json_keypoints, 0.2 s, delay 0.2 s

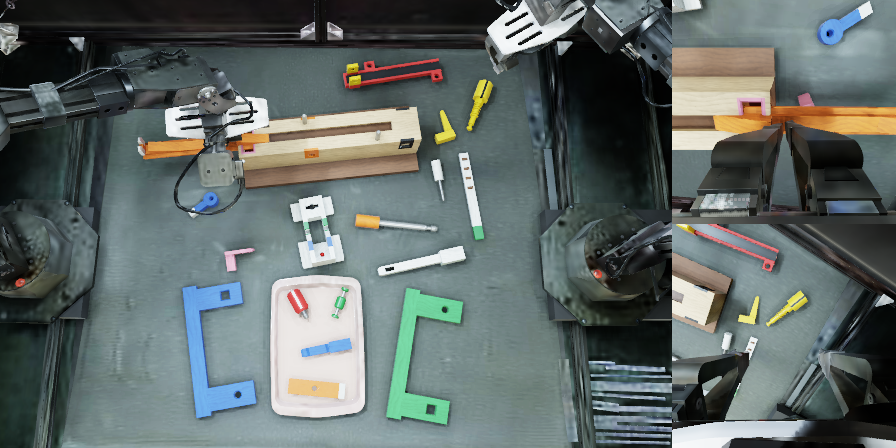R 274 -290 227, 10 4 -99, 51 -86 2, 61. L 198 150 87, 1 -1 -100, -12 99 -1, 1. Camera -180 -17 993, 25 -1 -97, 1 -100 1
{"right": {"points": [262.0, -294.1, 346.8, 253.0, -254.6, 226.8, 294.2, -324.7, 228.2]}, "left": {"points": [196.3, 150.4, 207.4, 196.4, 159.8, 87.4, 198.8, 139.3, 87.6]}}

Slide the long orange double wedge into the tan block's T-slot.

{"right": {"points": [262.1, -294.0, 346.7, 252.8, -254.6, 226.6, 294.2, -324.7, 228.0]}, "left": {"points": [197.4, 144.7, 209.8, 197.0, 155.1, 89.7, 199.5, 133.6, 89.8]}}
